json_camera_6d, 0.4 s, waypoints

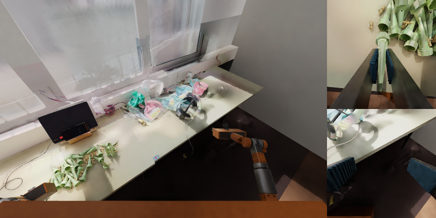R 389 141 911, 0 -5 100, 100 2 0, 88. L -574 431 642, -22 48 85, 77 -45 46, 12. Base. Camera 841, 0 -71 -71
{"right": {"position": [0.389, 0.141, 0.911], "rotation": [0.018, -0.998, -0.053, 1.000, 0.018, -0.002], "gripper": 0.088}, "left": {"position": [-0.574, 0.431, 0.642], "rotation": [-0.600, -0.753, 0.271, 0.769, -0.448, 0.457], "gripper": 0.012}, "base": [0.000, 0.000, 0.000]}

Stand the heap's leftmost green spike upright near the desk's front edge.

{"right": {"position": [0.389, 0.141, 0.911], "rotation": [0.018, -0.999, -0.052, 1.000, 0.018, -0.001], "gripper": 0.088}, "left": {"position": [-0.530, 0.421, 0.635], "rotation": [-0.681, -0.444, 0.582, 0.729, -0.484, 0.484], "gripper": 0.001}, "base": [0.000, 0.000, 0.000]}
